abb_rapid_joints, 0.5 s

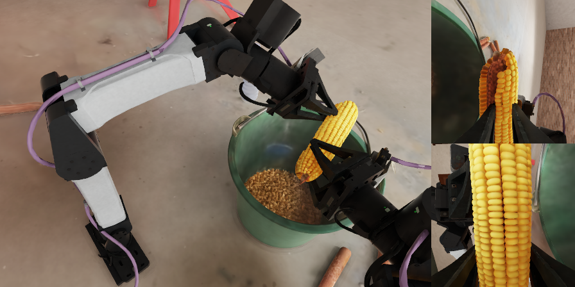R joints 43 105 85 19 -38 89, 331 108 355, 16 99 -3, -2 -3 -100, 46. L joints -12 94 102 -44 38 -58, 408 148 376, 49 -74 -46, 14 -45 88, 17. Camera 35 6 725, 40 48 -79, 77 -63 1
T_ROB_R: MoveAbsJ [42.6,105.3,84.6,18.6,-37.7,89.4], vmax, fine, tool0;
T_ROB_R: g_MoveTo 45.7;
T_ROB_L: MoveAbsJ [-11.8,93.7,101.9,-43.7,38.4,-58.3], vmax, fine, tool0;
T_ROB_L: g_MoveTo 17.1;

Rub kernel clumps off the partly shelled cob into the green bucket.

T_ROB_R: MoveAbsJ [42.6,105.6,84.6,19.1,-38.8,89.5], vmax, fine, tool0;
T_ROB_R: g_MoveTo 0.0;
T_ROB_L: MoveAbsJ [-12.2,93.8,102.3,-43.8,38.8,-58.6], vmax, fine, tool0;
T_ROB_L: g_MoveTo 17.0;
